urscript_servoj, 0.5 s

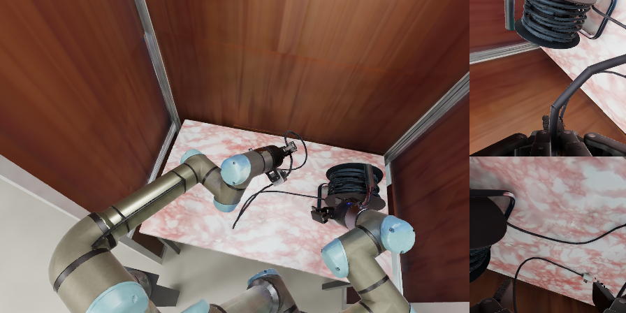R joints 41 -123 120 -93 -57 -79, 396 -336 339, 47 30 -83, -53 85 0, 87. L joints -119 -100 -100 -12 82 -65, 546 -196 405, 67 -53 -53, -19 57 -80, 7. Camera 40 -106 1181, 49 11 -87, 22 -98 0
servoj([0.7082, -2.1534, 2.0870, -1.6180, -0.9871, -1.3748]) # right
rq_move(3) # right
servoj([-2.0816, -1.7472, -1.7416, -0.2099, 1.4377, -1.1399]) # left
rq_move(234) # left

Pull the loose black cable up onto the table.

rq_move(4) # right
servoj([-2.1327, -1.9190, -1.6688, -0.5129, 1.4678, -0.8614]) # left
rq_move(255) # left
